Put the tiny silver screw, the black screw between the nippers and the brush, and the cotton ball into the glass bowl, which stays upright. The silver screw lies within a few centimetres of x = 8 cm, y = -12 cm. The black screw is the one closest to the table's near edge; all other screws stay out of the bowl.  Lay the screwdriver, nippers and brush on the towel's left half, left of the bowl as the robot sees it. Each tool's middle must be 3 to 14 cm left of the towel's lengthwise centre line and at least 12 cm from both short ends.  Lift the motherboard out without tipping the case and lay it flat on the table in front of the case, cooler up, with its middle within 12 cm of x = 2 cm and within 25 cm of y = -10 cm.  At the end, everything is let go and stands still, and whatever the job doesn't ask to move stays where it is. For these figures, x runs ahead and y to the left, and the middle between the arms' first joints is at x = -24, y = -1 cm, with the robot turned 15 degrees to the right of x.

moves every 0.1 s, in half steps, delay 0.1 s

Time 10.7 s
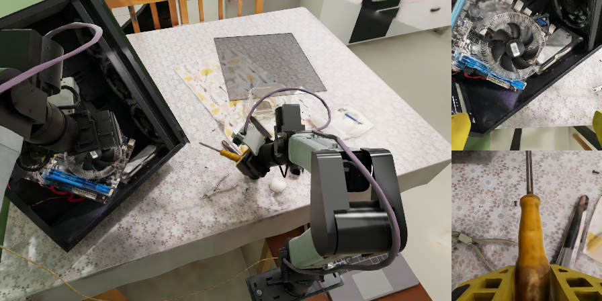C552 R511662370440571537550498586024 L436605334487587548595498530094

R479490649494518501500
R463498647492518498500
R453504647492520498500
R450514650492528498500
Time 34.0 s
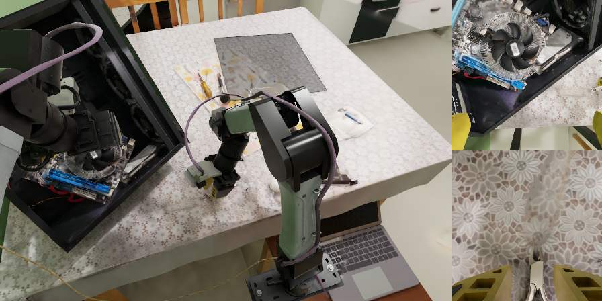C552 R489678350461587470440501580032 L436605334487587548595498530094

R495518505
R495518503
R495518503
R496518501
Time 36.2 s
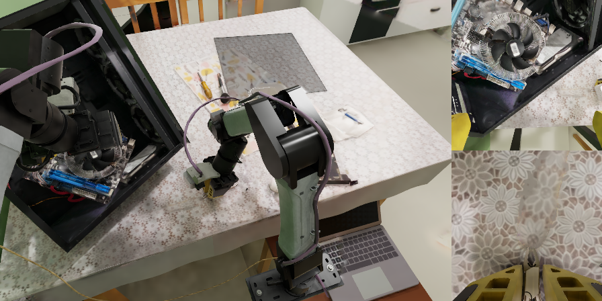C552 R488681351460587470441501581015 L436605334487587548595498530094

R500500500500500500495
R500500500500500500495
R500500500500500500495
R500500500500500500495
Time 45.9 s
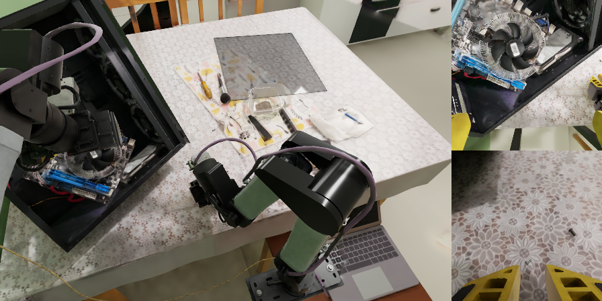C552 R482676360458560569585498553019 L436605334487587548595498530094

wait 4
R495508505
R489514510
R487518511
R487518511
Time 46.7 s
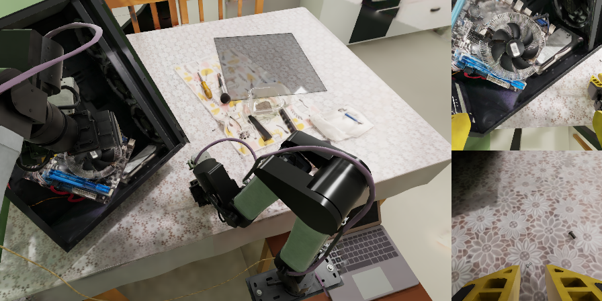C552 R482677360458559569585499553019 L436605334487587548595498530094

R484510515
R481506520
R481508520
R483510521
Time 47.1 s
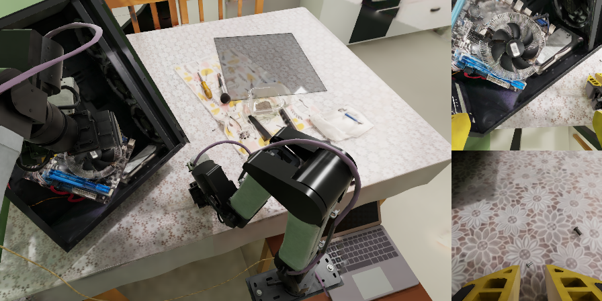C552 R481679361459560568585498553019 L436605334487587548595498530094

R486506517
R486502515
R489500512
R491502510
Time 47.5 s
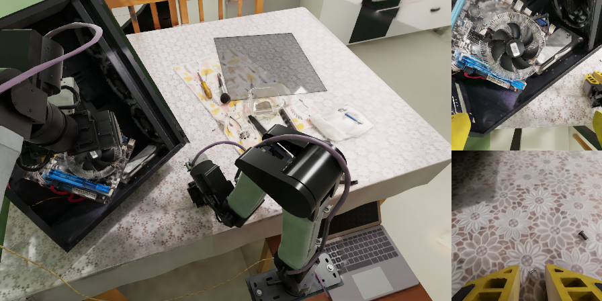C552 R480680362458559569585498553019 L436605334487587548595498530094

R492502508
R492504508
R494504507
R495502503
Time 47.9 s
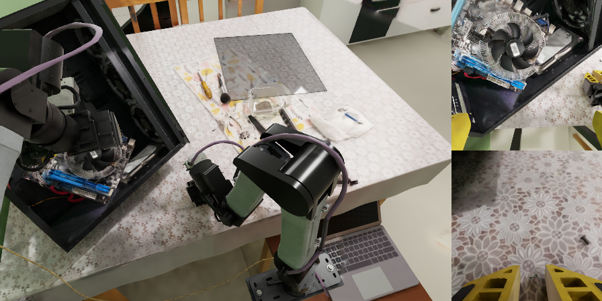C552 R479680363458559569585499553019 L436605334487587548595498530094

hold
hold
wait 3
R502500500500500500495
R502500500500500500495
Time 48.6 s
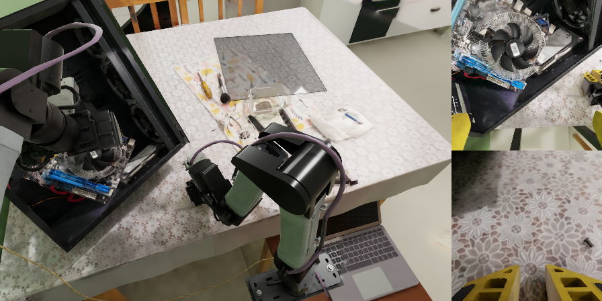C552 R479680363458559569585499553018 L436605334487587548595498530094

R502500500500500500495
R500500500500500500495
R500500500500500500495
R500500500500500500495
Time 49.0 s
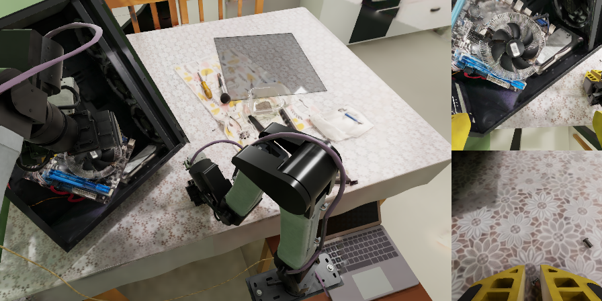C552 R479680363458559569585499553010 L436605334487587548595498530094

R500500500500500500495
R500500500500500500495
R500500500500500500495
hold
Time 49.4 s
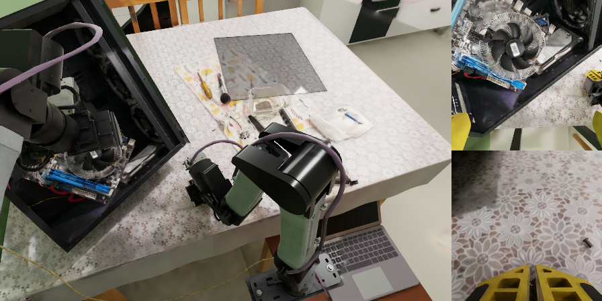C552 R479680363458559569585499553004 L436605334487587548595498530094

hold
R500488498500500500509
R500476498
R503454497
R503432495
R506436493
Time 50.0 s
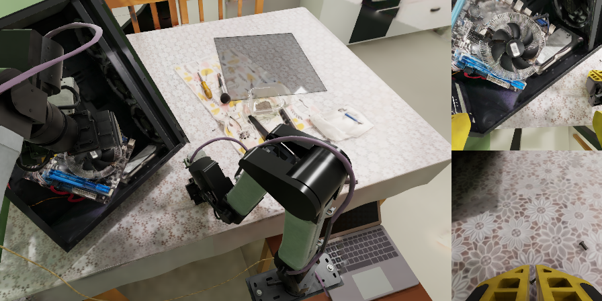C552 R479676363457558569585499553004 L436605334487587548595498530094

R509454488
R511490486494500492500
R513508487492500490500
R511508490494500492500
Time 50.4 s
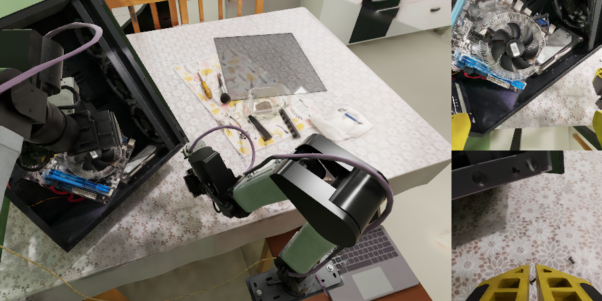C552 R479668363456557570585500553004 L436605334487587548595498530094

R506502493
R501496496
R499492498
R498490500
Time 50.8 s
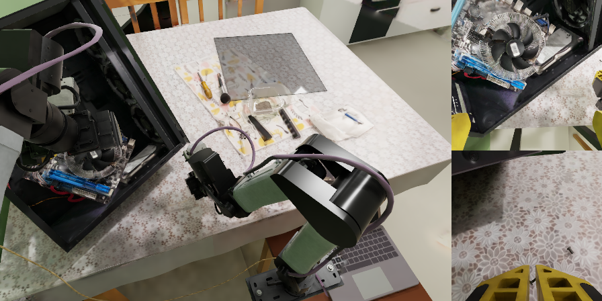C552 R480670362458560568585499553004 L436605334487587548595498530094

R500492500
hold
hold
hold
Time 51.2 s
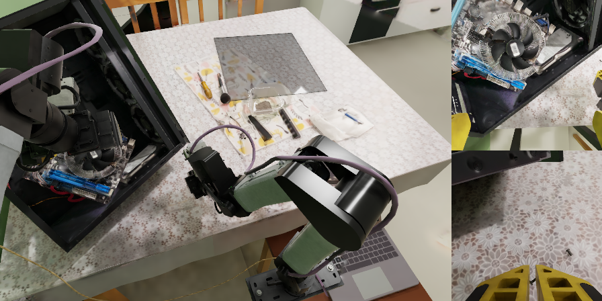C552 R480669362458559568585499553004 L436605334487587548595498530094

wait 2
R509494514500502500500
R516488526498504500500
R534476555492510498500
R546464577488512497500
R561460597484514496500
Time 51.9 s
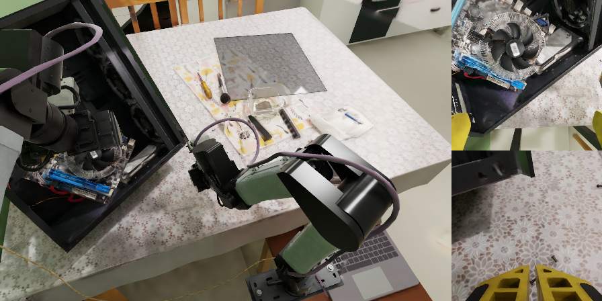C552 R484666368461560570587499549004 L436605334487587548595498530094

R570464603479514493500
R576478604473514492500
R576498602466512488500
R577520600462512489500
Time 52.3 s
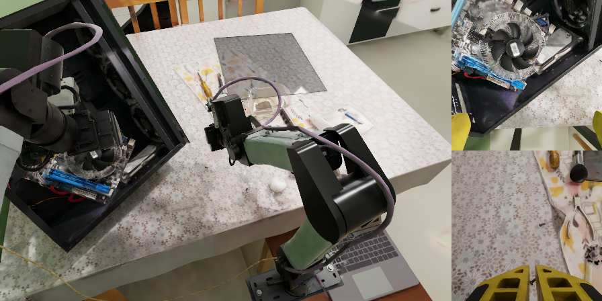C552 R496653390472562573593501536004 L436605334487587548595498530094

R577532599462512489500
R577540600461514491500
R579546601463516491500
R576548602465516494500
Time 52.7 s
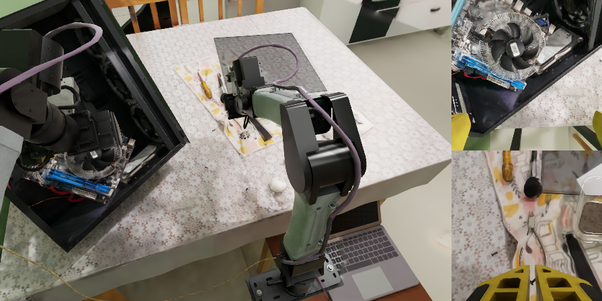C552 R510652412483572568597501524004 L436605334487587548595498530094

R577550599465516494500
R571552589465516494500
R566554577466514496500
R555564556466514496500
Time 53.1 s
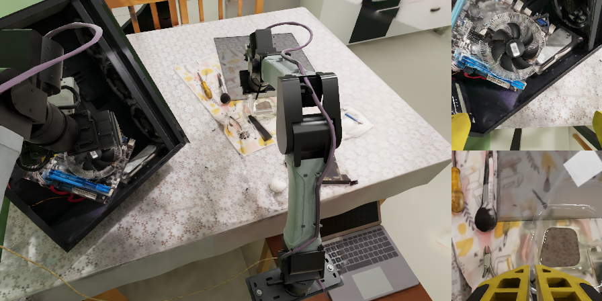C552 R523652433492578562599500513004 L436605334487587548595498530094

R547572544466514496500
R534588522470510497500
R525600508474506498500
R517610490478504499500
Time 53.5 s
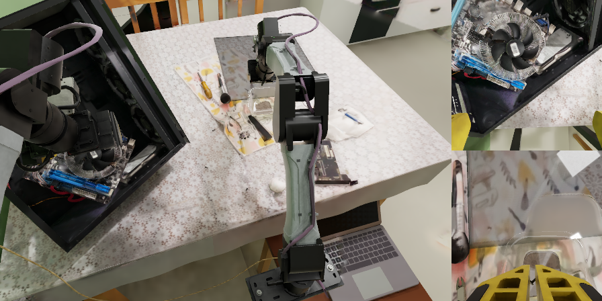C552 R529657445496583556600500508004 L436605334487587548595498530094

R510608492484504498500
R507600496490502500500
R504598499492502500500
R504584499492502500500
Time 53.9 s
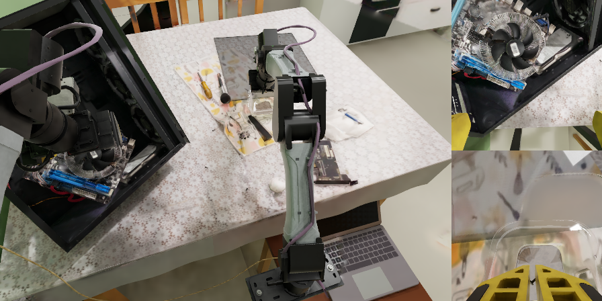C552 R531666444497585552600499507004 L436605334487587548595498530094

R504566499494502501500
R505552497494502501500
R505546495494502501500
R504548493492502500500
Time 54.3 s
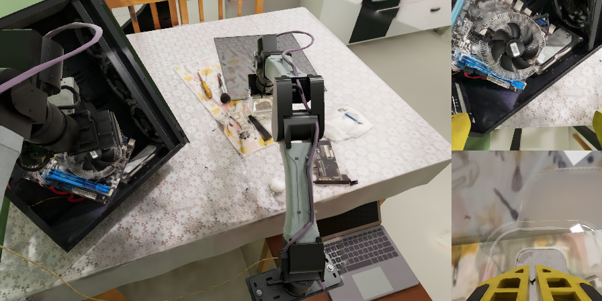C552 R530670445497585552600499507004 L436605334487587548595498530094

R504548491492502500500
R504546491492502500500
R504536491492502500500
R503516497
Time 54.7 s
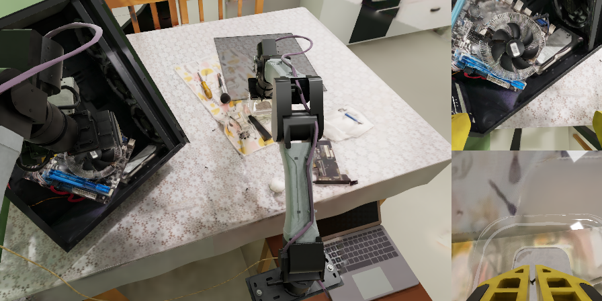C552 R531675444497587550600499507004 L436605334487587548595498530094

hold
R500492502
R500490502
R500490502
R500492502
R500492502
R500492502
R500492502
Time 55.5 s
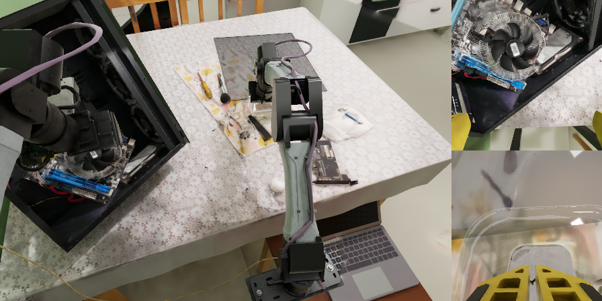C552 R531677443497587548600500506004 L436605334487587548595498530094

R500492502
R500494502
R500496500
hold
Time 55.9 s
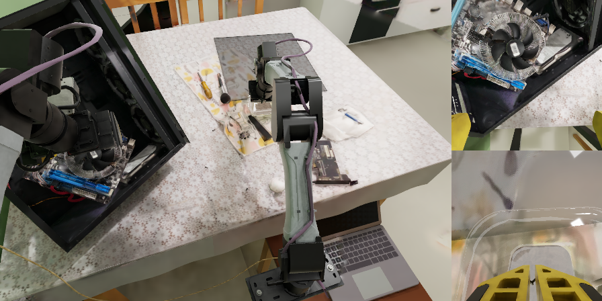C552 R531676443497587549600500506004 L436605334487587548595498530094

hold
hold
R500498500502500500514
R500498500502500500510
hold
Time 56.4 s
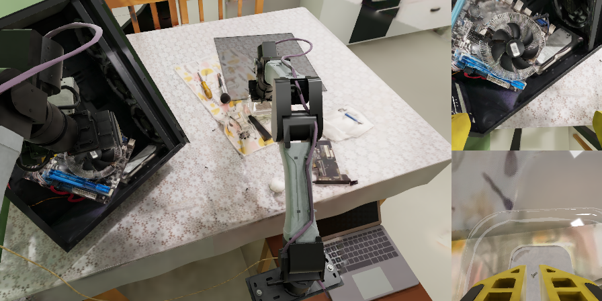C552 R531676443497587549600500506012 L436605334487587548595498530094

hold
hold
hold
hold
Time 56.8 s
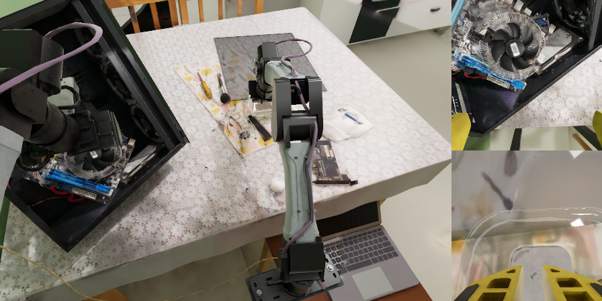C552 R531676443497587549600500506014 L436605334487587548595498530094

R500494500
R500492502
R500490502
R500490502
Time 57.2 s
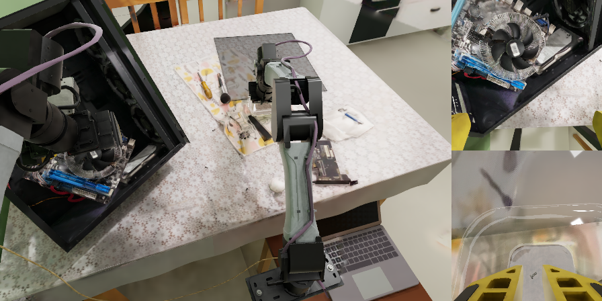C552 R531677443497587549600500506014 L436605334487587548595498530094

R500490502
R500490502
R500490502
R500492502
R500496500
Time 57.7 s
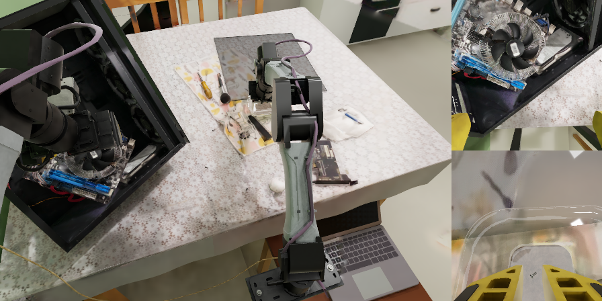C552 R531676443497587549600500506014 L436605334487587548595498530094

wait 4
R500486500
R500470500
R500436498
R498404500
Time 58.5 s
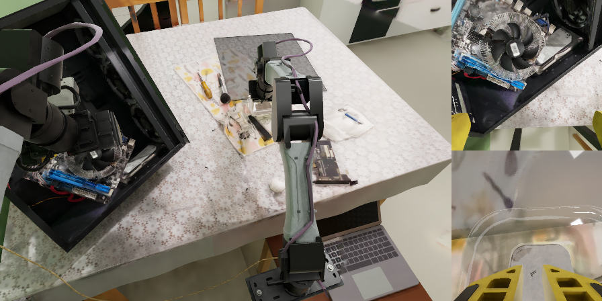C552 R531675443497587549600500506014 L436605334487587548595498530094

R494396474500502500500
R491406442
R484446402492504498500
R481486382488506499500
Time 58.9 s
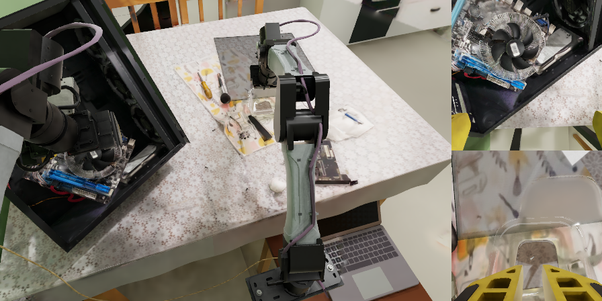C552 R531658440497585552600500505014 L436605334487587548595498530094

R471512370488508499500
R467518369490508498500
R468512367494510499500
R469498369500512498500
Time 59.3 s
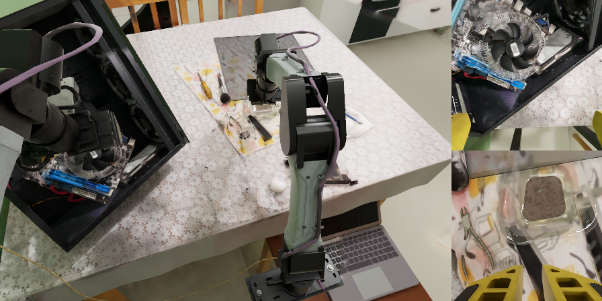C552 R528657416499589545600500502014 L436605334487587548595498530094

R472498368500514498500
R474502366500514500500
R476516367498514500504
R477528363494516499500
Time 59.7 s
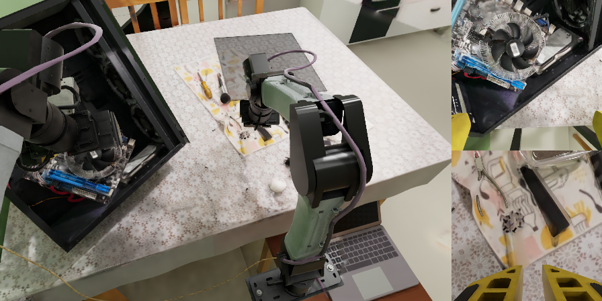C552 R522655392501589545600500498015 L436605334487587548595498530094

R477538361493516496500
R477542361493516496500
R484548367491516496500
R491552374491518496500
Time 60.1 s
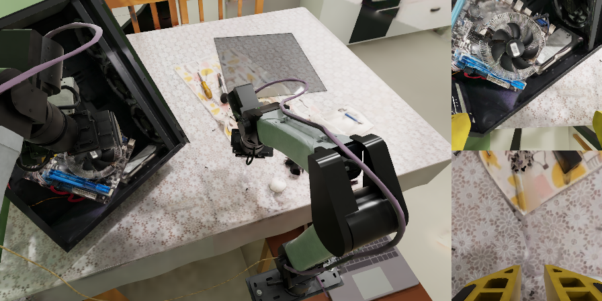C552 R516659369501590544600502495017 L436605334487587548595498530094

R501566410491518494500
R507580438492516492500
R512578474494514492500
R509568496497510493500
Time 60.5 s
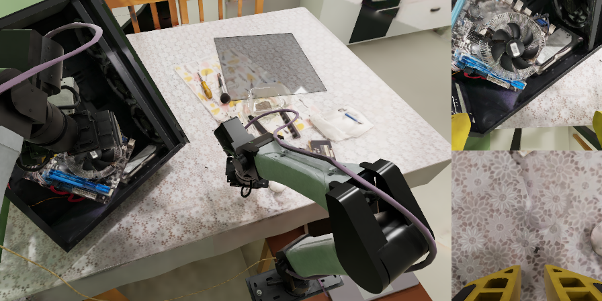C552 R515667354503591541599501490017 L436605334487587548595498530094

R504544507499504494500
R502526509499502494500
R503516505499502494500
R506516499497502493500
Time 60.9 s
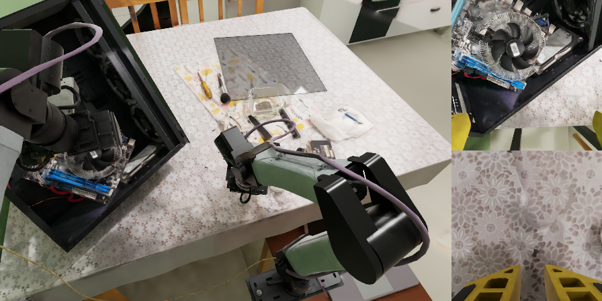C552 R515672354503591542599502487017 L436605334487587548595498530094

R509518496496500491500
R510518494494500490500
R510518494494500492500
R508512494495500495500
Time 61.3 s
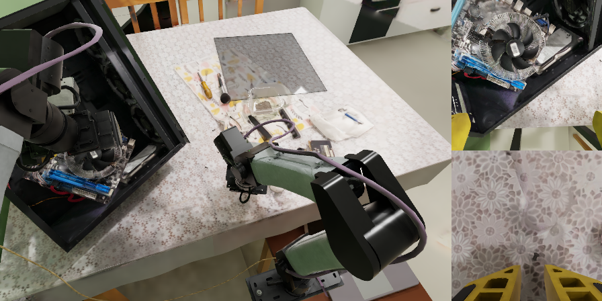C552 R515673355505591542599501486017 L436605334487587548595498530094

R505506495
R503502497
hold
hold
